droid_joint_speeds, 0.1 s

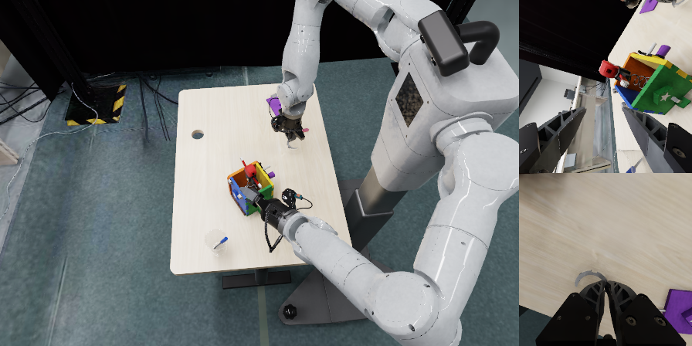R joints 12 -40 -69 -115 118 21 -26, 249 -267 50, 0 0 -100, 42 -91 0, 5. L joints 7 -37 43 -109 -3 5 28, 428 34 198, 60 -72 -34, -46 4 -89, 59. Camera 428 470 1071, -4 -50 -86, -100 9 0

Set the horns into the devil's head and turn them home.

[0.00, 0.00, 0.00, 0.00, 0.00, 0.00, 0.00, 1.00, 0.02, 0.00, -0.01, 0.02, -0.01, -0.02, 0.01, 0.24]
